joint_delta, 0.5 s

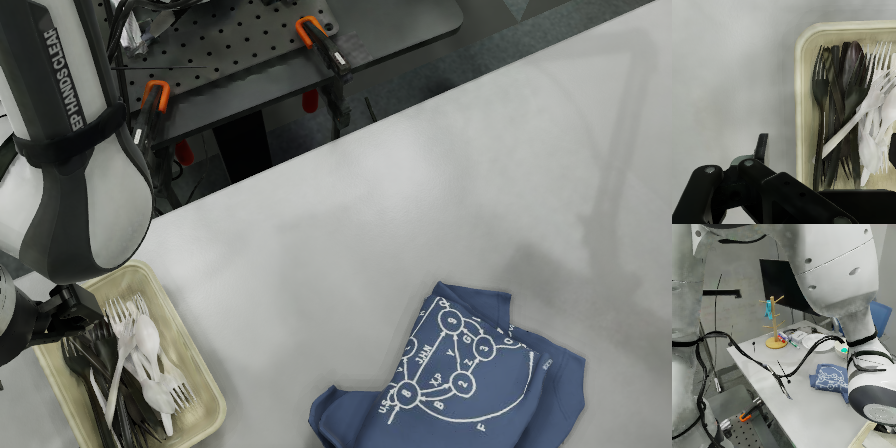R joints -16 21 -17 -138 20 162 -57, 413 -304 124, 6 -5 -100, -11 99 -5, 88. Camera 628 -82 808, -31 14 -94, 41 91 0

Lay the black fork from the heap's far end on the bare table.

R488536522517536520472456
